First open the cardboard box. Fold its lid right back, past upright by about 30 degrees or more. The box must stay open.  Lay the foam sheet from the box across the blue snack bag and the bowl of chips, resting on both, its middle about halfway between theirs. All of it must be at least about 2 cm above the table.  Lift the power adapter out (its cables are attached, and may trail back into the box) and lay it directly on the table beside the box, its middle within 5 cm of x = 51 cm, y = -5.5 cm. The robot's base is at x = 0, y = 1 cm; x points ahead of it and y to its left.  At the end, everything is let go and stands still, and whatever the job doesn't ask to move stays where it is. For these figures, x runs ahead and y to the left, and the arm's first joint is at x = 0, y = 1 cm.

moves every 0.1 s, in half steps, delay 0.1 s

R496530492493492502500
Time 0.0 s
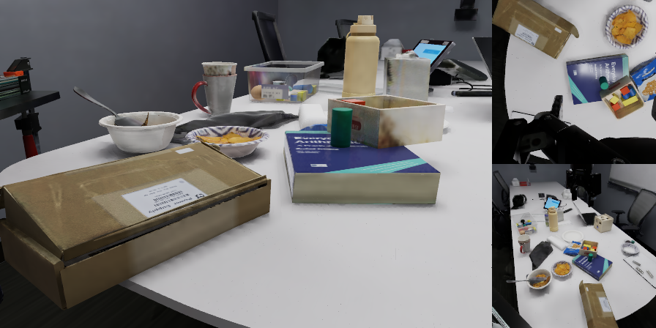C517 R486425400509600496519502598088e360353411

R493558486489484504500
R494562485487484503500
R494576482485480503500
R492580478482476503500
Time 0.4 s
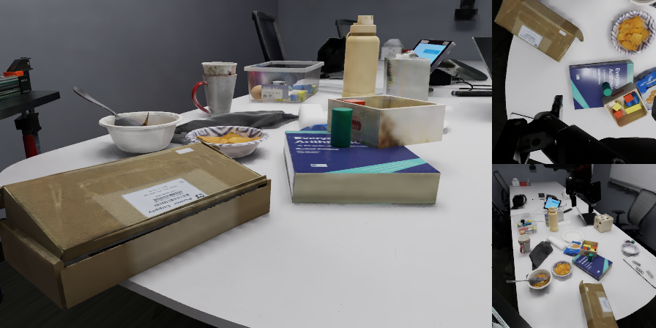C517 R485431399507600494515505599088e361352411

R492588475481472505500
R492568481485478503500
R492570481485476503500
R494572479482474503500
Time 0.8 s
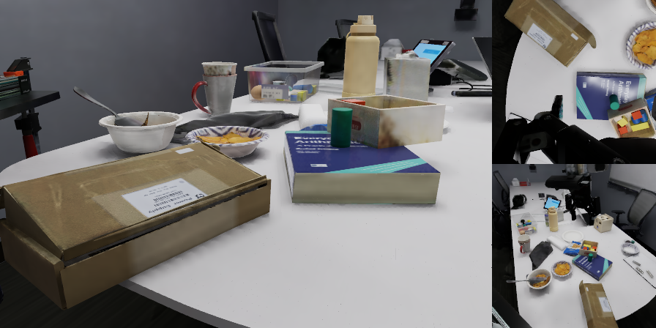C517 R484444396505599487504513599088e363352411

R491582477479472503500
R494566482485478503500
R494568482485478503500
R495572478485476503500
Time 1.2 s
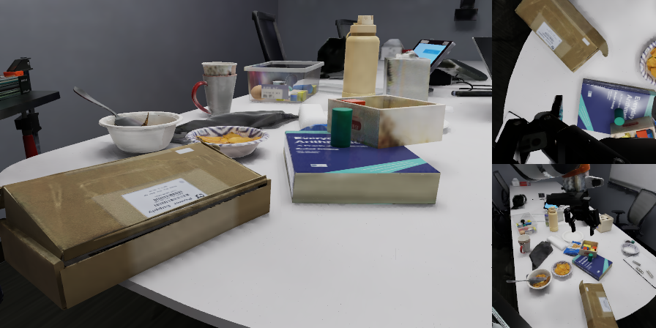C517 R483455394504598480493521598088e366352411

R493582474482472503500
R494566479485478503500
R494568479485478503500
R494572476483476504500
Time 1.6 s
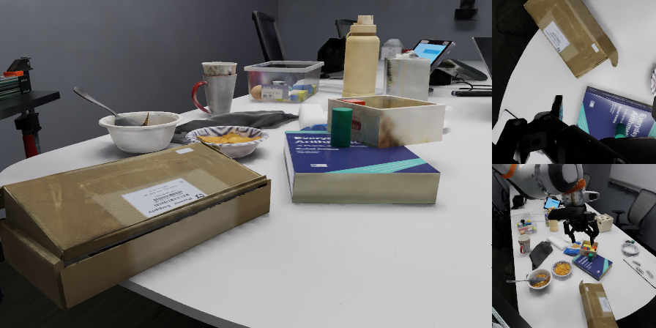C517 R481466391505596473482528594088e370352411

R495582472482474503500
R495566478486480501500
R497570479486480501500
R497572479485480503500
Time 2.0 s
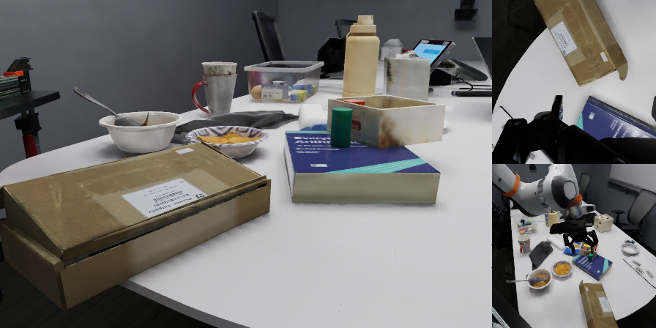C517 R480477388506594466470534589088e375353411

R495582478482478503500
R496566483487484503500
R497572485487482503500
R498576480486480501500
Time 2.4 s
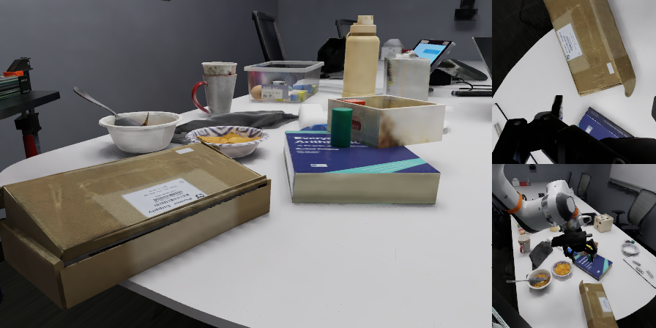C517 R478488385507591459459540582088e383354410

R498586477483478502500
R497570485489484501500
R499574486490484502500
R501572483489482501500
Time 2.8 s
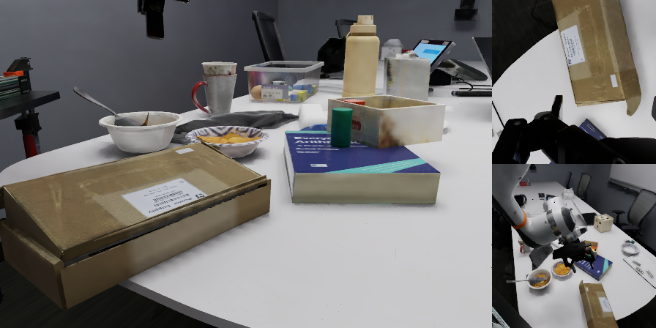C517 R477499382509588453450545574088e392356409

R504572480489480501500
R507568479489484501500
R510560482492486501500
R514550486493488499500
